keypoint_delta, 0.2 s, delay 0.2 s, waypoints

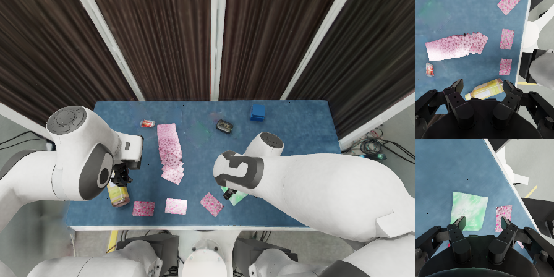R 88 833 131, -26 93 -28, -62 -38 -68, 73. L -261 658 181, 0 100 0, 1 0 -100, 82. Camera 888, -1 92 39, 100 1 0

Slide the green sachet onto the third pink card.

R508494506500500500500500500 L501501500497499498499501498
